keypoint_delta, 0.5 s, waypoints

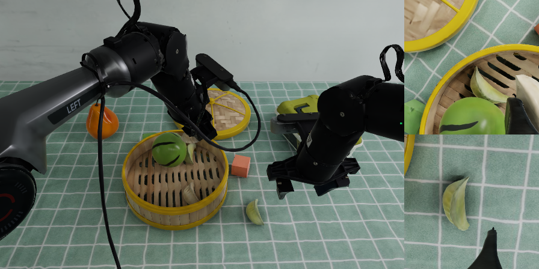R 179 425 318, -2 99 15, 99 0 11, 66. L -7 376 426, 23 92 31, 59 12 -80, 24. Camera 513, 1 68 74, 100 -1 0

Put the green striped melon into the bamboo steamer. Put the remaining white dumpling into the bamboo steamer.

R500500500504500500495500499 L512555504496500501505501493
